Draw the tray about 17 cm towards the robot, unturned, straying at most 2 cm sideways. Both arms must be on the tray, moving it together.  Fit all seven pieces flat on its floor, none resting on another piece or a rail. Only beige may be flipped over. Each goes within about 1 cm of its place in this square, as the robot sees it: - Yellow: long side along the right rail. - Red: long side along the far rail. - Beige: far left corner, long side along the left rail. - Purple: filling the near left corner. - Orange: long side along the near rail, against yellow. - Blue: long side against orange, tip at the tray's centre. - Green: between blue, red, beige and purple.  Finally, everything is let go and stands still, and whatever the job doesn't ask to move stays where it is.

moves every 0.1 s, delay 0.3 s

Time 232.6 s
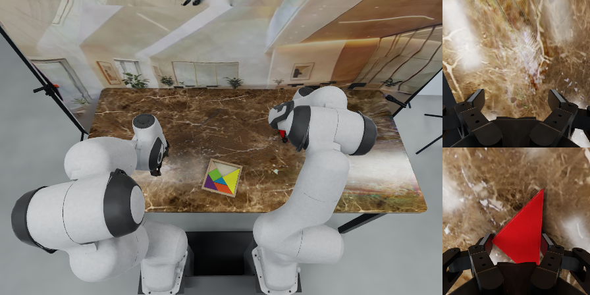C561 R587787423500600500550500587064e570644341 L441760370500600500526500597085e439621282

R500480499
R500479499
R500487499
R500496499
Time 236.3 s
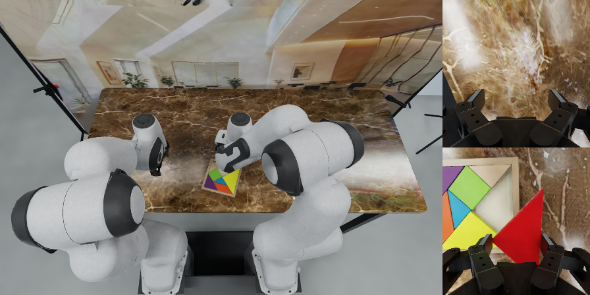C561 R517776382500600499528501596064e549626315 L441760370500600500526500597085e439621282

R489503494
R491502495
R493503496
R494503496
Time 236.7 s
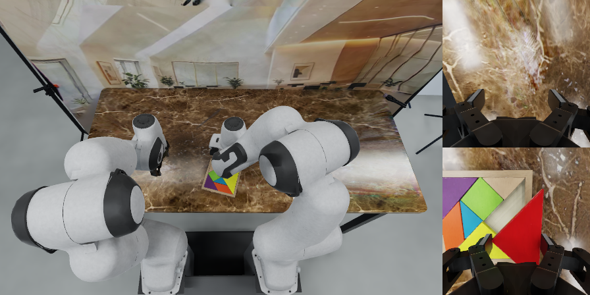C561 R512777379500600500526500596064e547627316 L441760370500600500526500597085e439621282

R494502496
R494502497500499500490
R494502497
R497501499
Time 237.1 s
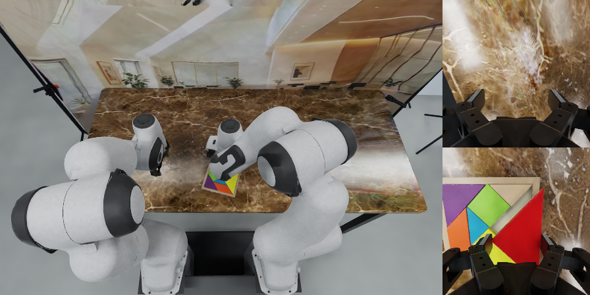C561 R509778377500600500526500596064e546627316 L441760370500600500526500597085e439621282

hold
hold
hold
hold
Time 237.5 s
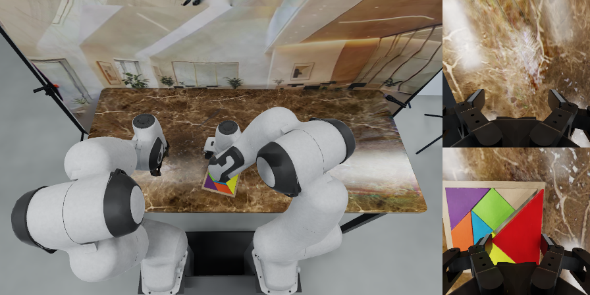C561 R507778376500600500525500597064e546627316 L441760370500600500526500597085e439621282

R500506500502500499490
R499511499503500498490
R499510498
R500507499503500500490
R501504502504500499490
R500507499
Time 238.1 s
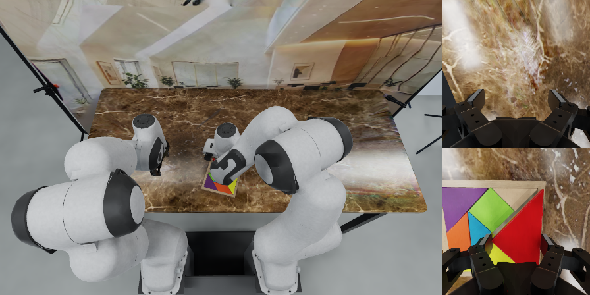C561 R507781376501600502525498597064e545628318 L441760370500600500526500597085e439621282

R499507499
R500504502
R500503501
R498502498
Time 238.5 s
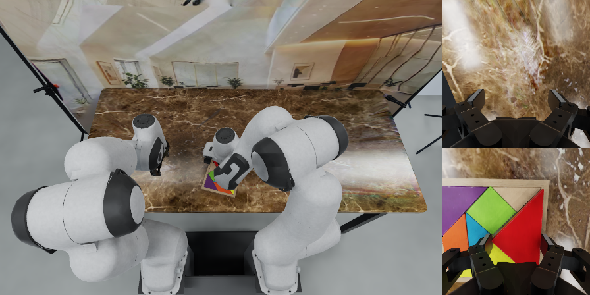C561 R507783376502600506525494597064e544629320 L441760370500600500526500597085e439621282

R498501497
R499500498
R499500498
R499500498499500501490
